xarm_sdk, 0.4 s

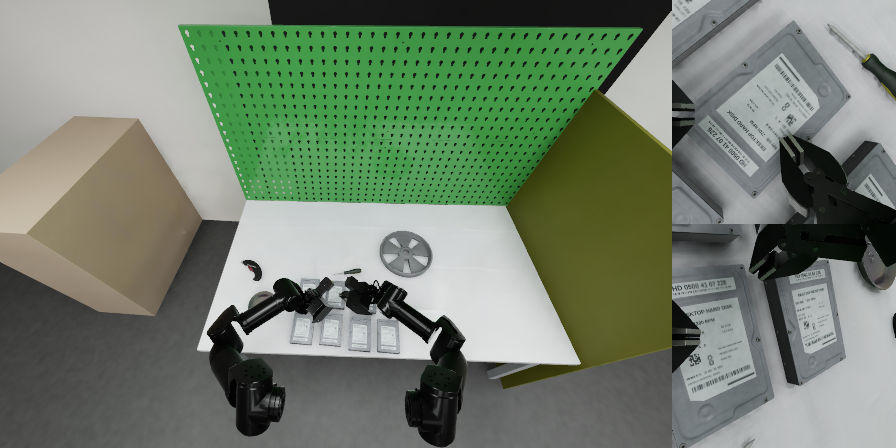R 474 10 54, 21 70 -68, 96 -29 0, 0. L 432 100 60, 29 -30 -91, -71 -71 0, 4. Camera -51 15 1299, 62 3 -79, 4 -100 0
right.set_servo_cartesian([474.4, 10.4, 54.3, -180.0, -46.9, 73.2])
right.set_gripper_position(0)
left.set_servo_cartesian([431.5, 100.1, 59.8, 179.8, -24.8, -44.9])
left.set_gripper_position(32)

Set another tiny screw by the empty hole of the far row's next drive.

right.set_servo_cartesian([473.1, 14.9, 48.5, -180.0, -46.8, 73.4])
left.set_servo_cartesian([430.3, 90.3, 50.4, 179.9, -24.8, -46.6])
left.set_gripper_position(0)
